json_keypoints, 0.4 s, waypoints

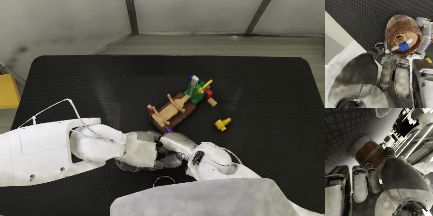R 353 107 57, -20 84 -50, -97 -23 0, 82, tips -53 -51 202, -51 -148 201, -18 -77 99, 1 -78 93, 19 -85 82. L 303 100 112, 1 -1 -100, 28 -96 1, 15, tips -43 86 193, -42 107 193, -21 74 101, -1 77 95, 18 83 84. Camera 176 52 786, 42 0 -91, 1 -100 0
{"right": {"points": [377.2, 6.4, 116.5, 402.5, 119.4, 56.5, 303.1, 95.6, 56.7], "thumb": [-53.4, -51.2, 201.7], "index": [-50.8, -147.7, 201.0], "middle": [-18.5, -76.9, 99.2], "ring": [1.3, -78.3, 93.2], "little": [19.1, -84.8, 82.0]}, "left": {"points": [301.9, 101.3, 232.3, 307.5, 83.6, 112.5, 297.7, 116.9, 112.2], "thumb": [-43.3, 85.6, 193.2], "index": [-41.8, 106.5, 193.3], "middle": [-21.0, 74.2, 101.4], "ring": [-1.0, 76.8, 94.7], "little": [17.6, 82.9, 83.7]}}

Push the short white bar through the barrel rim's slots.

{"right": {"points": [377.5, 5.8, 116.4, 382.3, 113.7, 56.3, 324.7, 100.1, 56.3], "thumb": [-53.5, -50.9, 201.7], "index": [-51.3, -148.6, 200.9]}, "left": {"points": [295.8, 98.1, 232.3, 299.5, 86.6, 112.5, 293.8, 105.8, 112.1], "thumb": [-39.3, 91.9, 189.0], "index": [-39.6, 100.1, 189.5], "little": [17.5, 83.1, 83.5]}}
